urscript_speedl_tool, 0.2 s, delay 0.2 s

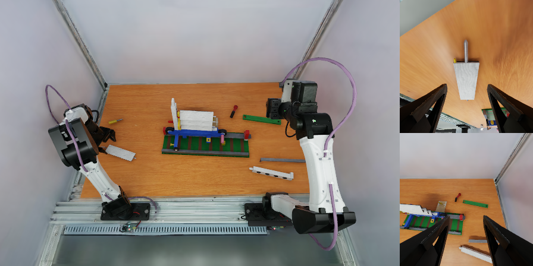R 284 597 488, -3 63 78, 100 1 4, 57. L -443 897 471, 20 98 -8, 36 0 93, 70. Camera 944, 0 85 52, 100 0 0

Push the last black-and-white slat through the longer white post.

speedl(in_tool([0.000, 0.000, 0.000, 0.00, 0.00, 0.00]), a=5) # right
rq_move(97) # right
speedl(in_tool([0.001, 0.000, 0.025, 0.00, 0.00, 0.00]), a=5) # left
rq_move(60) # left
